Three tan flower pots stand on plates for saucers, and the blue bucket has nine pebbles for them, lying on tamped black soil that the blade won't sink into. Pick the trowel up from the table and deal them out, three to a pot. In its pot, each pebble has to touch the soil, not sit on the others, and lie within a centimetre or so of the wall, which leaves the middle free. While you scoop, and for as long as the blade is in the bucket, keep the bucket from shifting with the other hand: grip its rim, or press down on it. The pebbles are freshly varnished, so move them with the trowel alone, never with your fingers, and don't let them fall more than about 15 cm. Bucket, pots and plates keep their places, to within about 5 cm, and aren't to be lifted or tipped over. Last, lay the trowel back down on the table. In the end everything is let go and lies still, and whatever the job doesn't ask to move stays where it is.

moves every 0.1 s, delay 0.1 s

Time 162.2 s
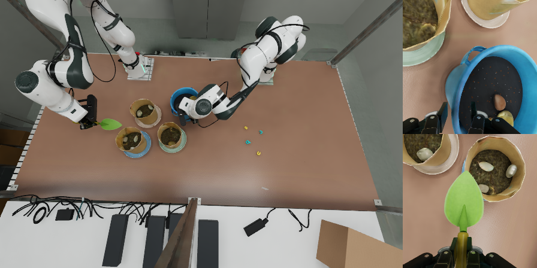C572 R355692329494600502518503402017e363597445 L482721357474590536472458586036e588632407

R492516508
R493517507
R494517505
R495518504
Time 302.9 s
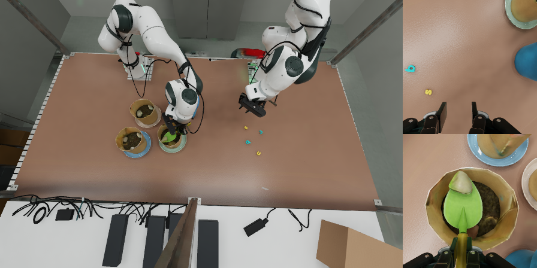C572 R465721327477597493452495588017e423628434 L560688346479598505417480552038e621594449

R485501510504505476490
R488501510501506479490
R490501510498507481490
R493501509493510483490e480471520
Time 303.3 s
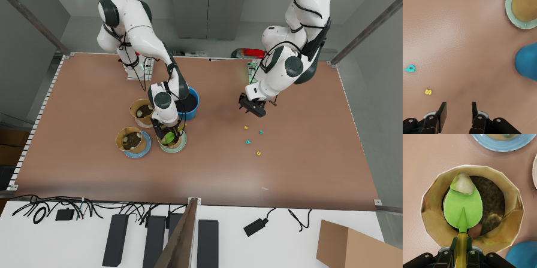C572 R461722325500600496458504591017e415620434 L560688346479598505417480552038e621594449

R494501509490513485490e483472524
R495500510487515487490
R496499511485517488490
R497497511486517489490
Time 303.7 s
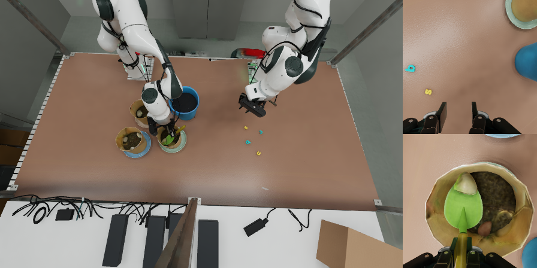C572 R461723322514598484471520594017e412615437 L560688346479598505417480552038e621594449

R497496510488516490490
R499493509492512491490
R502491506496509493490
R507487507501503496490
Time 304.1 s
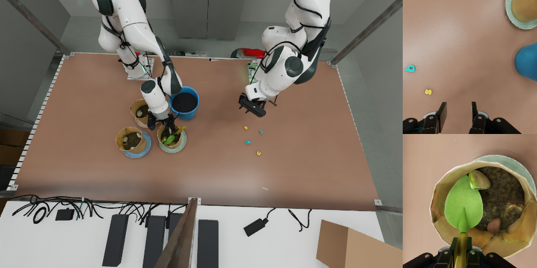C572 R461722322519593469487533593017e411612442 L560688346479598505417480552038e621594449

R511483507504498499490
R518476512507493504490
R523470515510489508490
R523463520511487511490
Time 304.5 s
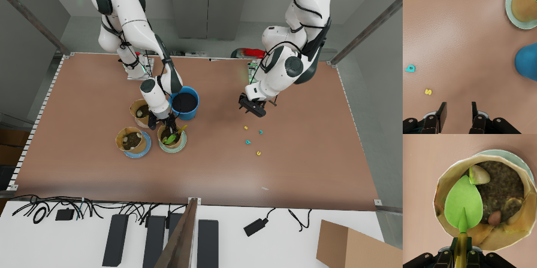C572 R465718323520594473484530594017e410611442 L560688346479598505417480552038e621594449

R522460522512487513490
R517457526512490512490e507503504
R512456528511492511490e506502504
R504458533510496509490
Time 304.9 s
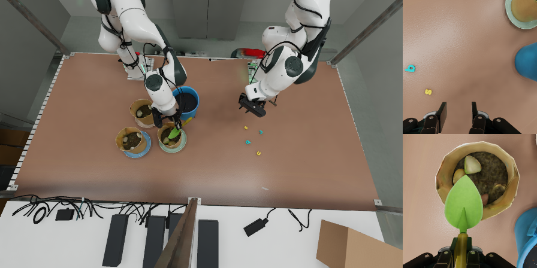C572 R472706330515598490469515594017e410611442 L560688346479598505417480552038e621594449

R498462538509499508490
R494472537507501506490
R492479534505502504490
R491484529503502502490
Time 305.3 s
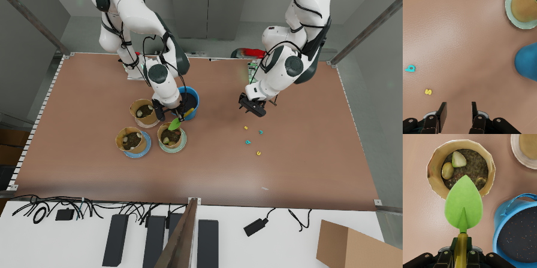C572 R474695339511599499465505593017e410610444 L560688347479598505417480552038e621593449

R489489525503502502490
R488493524503502502490
R488496523502502502490
R489497522502502502490
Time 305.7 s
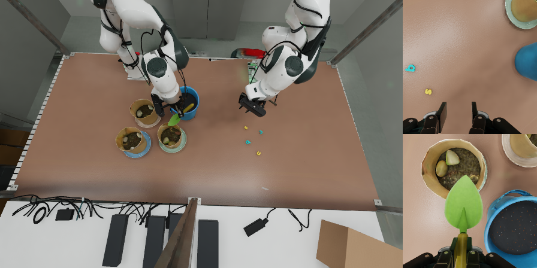C572 R473691343510599501465503594017e407607446 L560688347479598505417480552038e621593449

R490497522502502502490
R490496522502502502490
R490497521502502502490
R490498518502502501490
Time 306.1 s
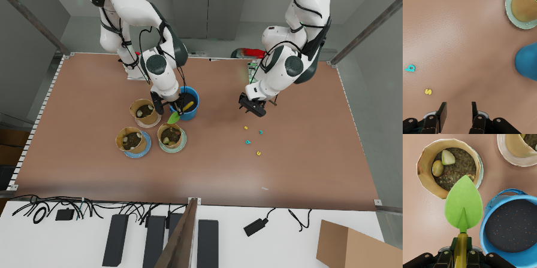C572 R473690345510599502465502594017e406606447 L560688347479598505417480552038e621593449

R491499516
R491500514
R492500513
R492501513
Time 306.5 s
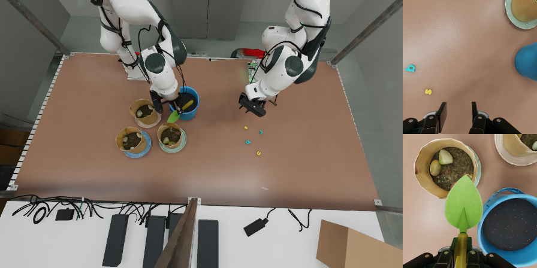C572 R472690346511599503466501594017e405605448 L560688347479598505417480552038e621593449

R492501513
R494500511
R496499508e497496506
R498499504
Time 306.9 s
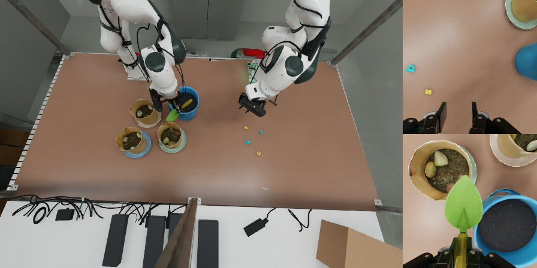C572 R471690349509599504467500594017e403604449 L560688347479598505417480552038e621593449

hold
R501501498
R502501497
R502501496
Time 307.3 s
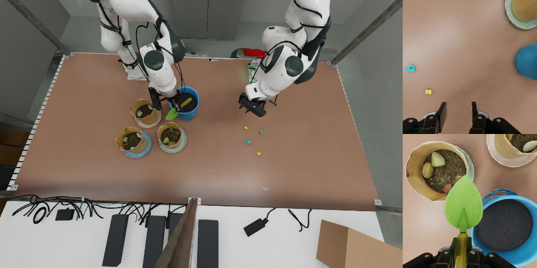C572 R470689350509599504467500594017e402603450 L560688347479598505417480552038e621593449

R502501496
R502501496
R502501496
R502501497
R502501497
R502501498
R502501498
R502501498
R502501498
R502501498
R501501498
R501500498
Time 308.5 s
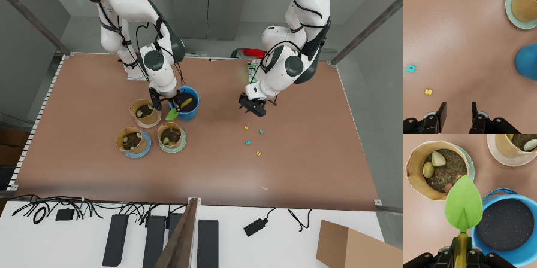C572 R470690350510599504467500595017e403603450 L560688347479598505417480552038e621593449

R501499498
R501499498
hold
hold
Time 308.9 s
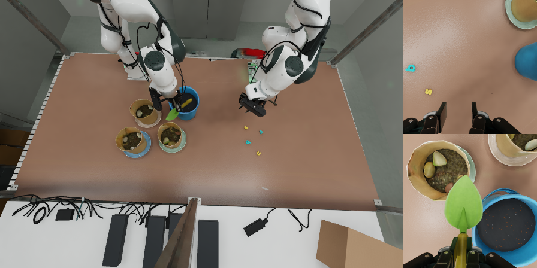C572 R471690350510599503467500595017e403604450 L560688347479598505417480552038e621593449

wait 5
R495500504
R490500506
R477500513503499501490
R465501520504498500490
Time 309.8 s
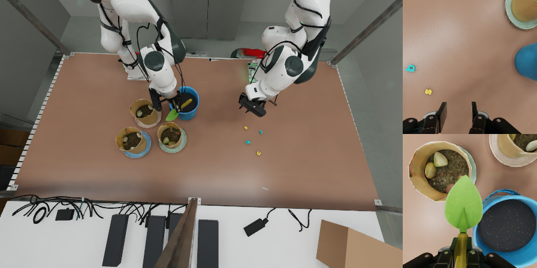C572 R470690349509600503467500594017e403603450 L560688347479598505417480552038e621593449

R454501527505497500490
R449500534505496499490
R453499538506496498490
R455499542506495497490
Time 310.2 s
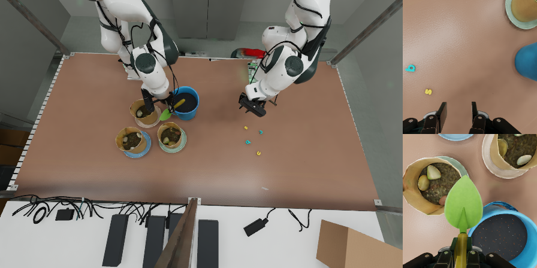C572 R459690350507600506467497594017e398601451 L560688347479598505417480552038e621593449

R457501542506495497490
R460502540505495497490
R472503535504496497490
R477504532503496498490
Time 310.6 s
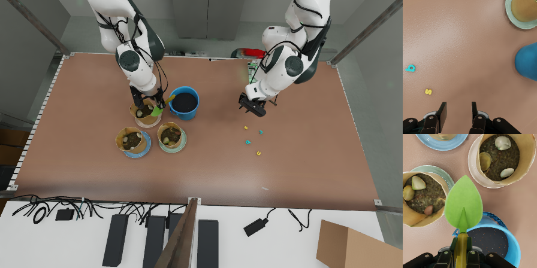C572 R447690357508599511464492593017e385596453 L560688347479598505417480552038e621593449

R481504529503497498490
R483505527502497499490
R484505525502497499490
R486505524502498499490
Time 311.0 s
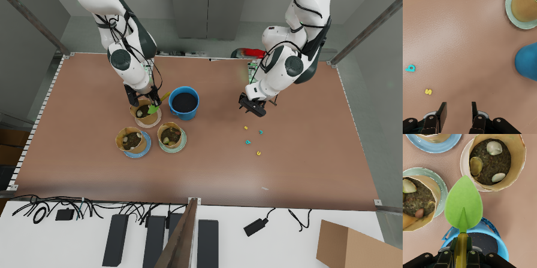C572 R441690360509599514462491592017e377595453 L560688347479598505417480552038e621593449

R488504523
R489504522e462498500
R490503521
R491503522501498499490
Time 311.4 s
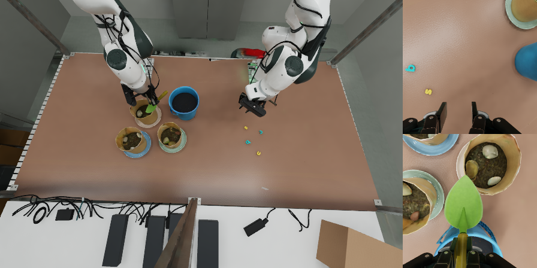C572 R438690362509599515462490592017e372594454 L560688347479598505417480552038e621593449

R493504522
R496505521
R498505520
R499505518
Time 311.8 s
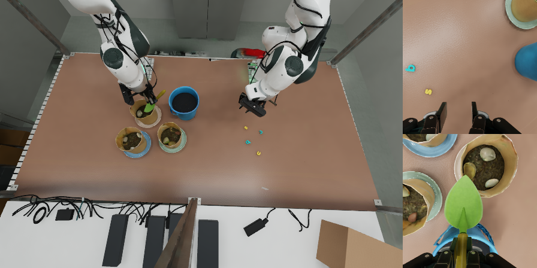C572 R435689363509598515461490591017e369594454 L560688347479598505417480552038e621593449

R500505517
R501505517
R501505517
R501504515
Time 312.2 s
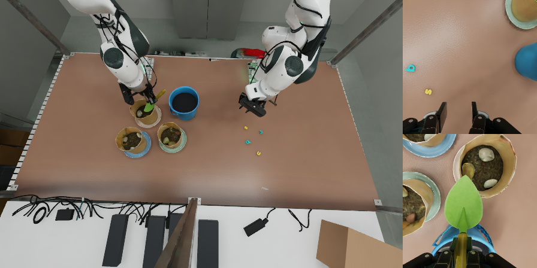C572 R435690365508598516461489591017e367594454 L560688347479598505417480552038e621593449

R502501510
R501498504
R500497500
R500497498
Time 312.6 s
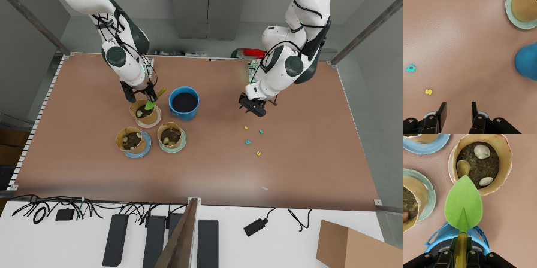C572 R435691368509598516460489591017e364594454 L560688347479598505417480552038e621593449

R500499498
R500501497
R500502497
R500502498
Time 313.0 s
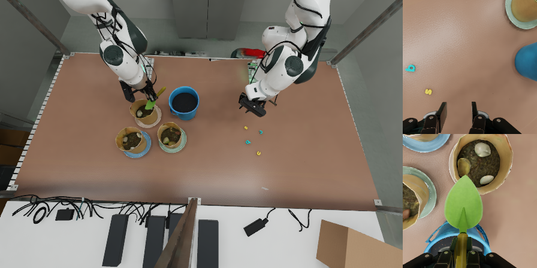C572 R436690368511598516460490591017e362594454 L560688347479598505417480552038e621593449

R500502498
R500502498
R500502498
R500502498
R499502498
R499502497
R499501497
R499500497
R499499498
R500498498
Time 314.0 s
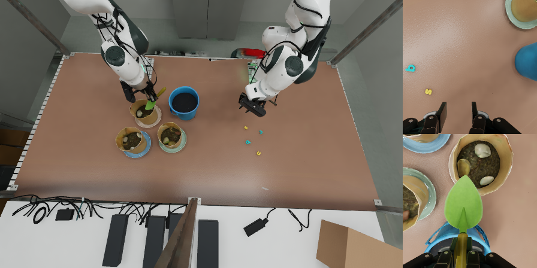C572 R435691368509598516460489591017e363594454 L560688347479598505417480552038e621593449

R500498498
R500497499
R501498499
R501498500
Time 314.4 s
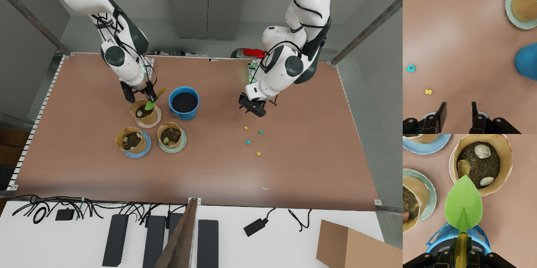C572 R435691368509598516460489591017e363594454 L560688347479598505417480552038e621593449

hold
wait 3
R494500502502501498490
R488500503502502496490
R474500506504503490490
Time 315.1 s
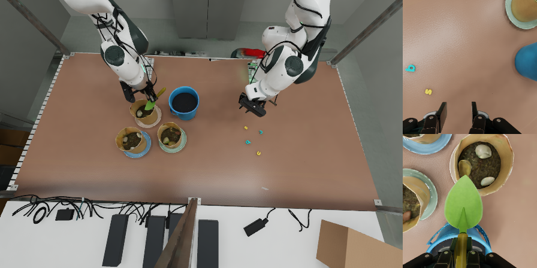C572 R435691367510598515461490591017e362594454 L560688347479598505417480552038e621593449

R463501511505504485490
R466500515505503484490
R465502520506503479490
R466505523505503476490
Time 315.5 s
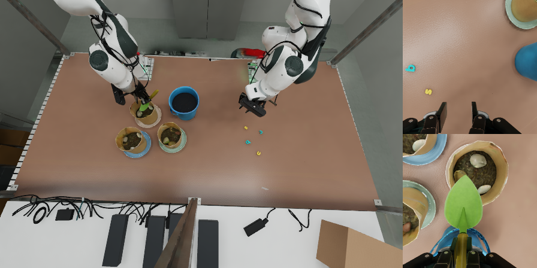C572 R424691366516597517466489593017e355595455 L560688347479598505417480552038e621593449

R474506522504502479490e422521512
R480516521503501479490
R487524519503499479490
R492534516502498479490
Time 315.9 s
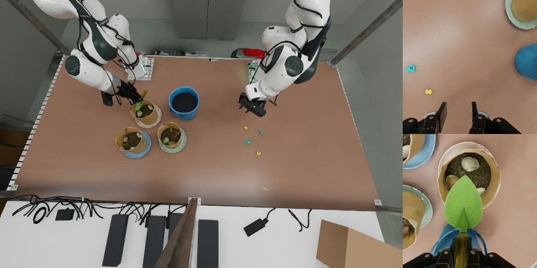C572 R413694367532593520469491595017e340598458 L560688347479598505417480552038e621593449

R496537515502498481490
R506529515503498484490
R514524516503497486490
R519520515502497488490
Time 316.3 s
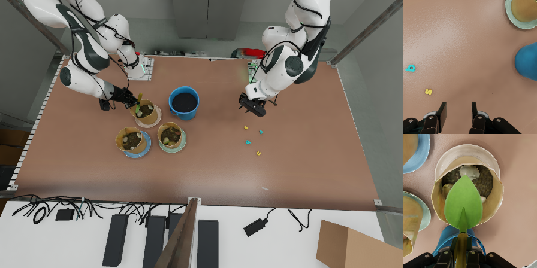C572 R406704367542588520468494595017e332601458 L560688347479598505417480552038e621593449

R520519514502498489490
R520518514502498490490
R519516514502498491490
R519514514502498492490
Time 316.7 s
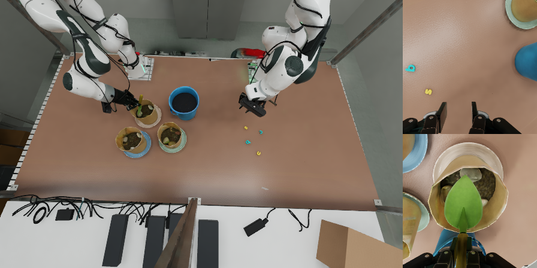C572 R406709367545587521467495594017e331602455 L560688347479598505417480552038e621593449

R520513515502498492490
R520512515502498493490
R519512515502498493490
R519513515502498493490
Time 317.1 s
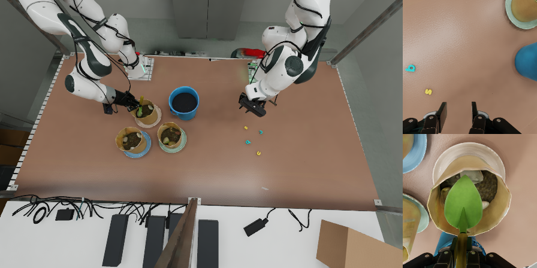C572 R406711367546587520467495594017e331603454 L560688347479598505417480552038e621593449

R518512516502498493490
R518511517503498493490
R518509518503498493490
R517508518503498494490
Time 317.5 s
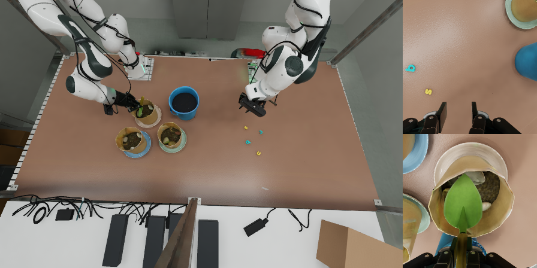C572 R406712366546586520467496594017e331603453 L560688347479598505417480552038e621593449

R517508518503498494490
R517508518503498494490
R516507516502499494490
R512505513502499495490
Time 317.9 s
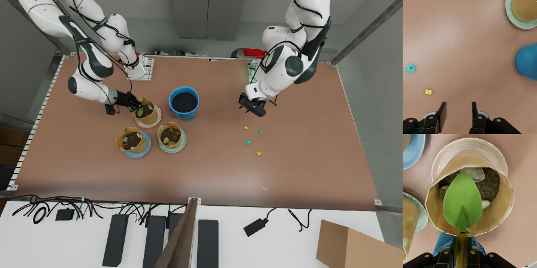C572 R408713368547585521466495594017e330603453 L560688347479598505417480552038e621593449

R507502508501500496490
R503499504
R500497499
R498497497
